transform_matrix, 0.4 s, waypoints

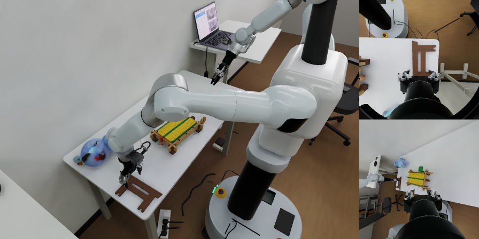R 423 -189 281, 21 61 -77, 7 -79 -61, 57. L 502 439 46, 1 0 -100, 0 100 0, 82. Camera -2 800 962, 41 -62 -67, -84 -55 0
right matrix: 0.975 0.068 0.211 0.423 -0.076 -0.791 0.607 -0.189 0.208 -0.608 -0.766 0.281; gripper: 0.057
left matrix: -1.000 -0.005 0.006 0.502 -0.005 1.000 -0.004 0.439 -0.006 -0.004 -1.000 0.046; gripper: 0.082

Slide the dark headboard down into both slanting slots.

right matrix: 0.975 0.068 0.211 0.423 -0.076 -0.791 0.608 -0.189 0.208 -0.609 -0.766 0.281; gripper: 0.058
left matrix: -1.000 -0.002 0.004 0.501 -0.002 1.000 -0.003 0.437 -0.004 -0.003 -1.000 0.011; gripper: 0.083
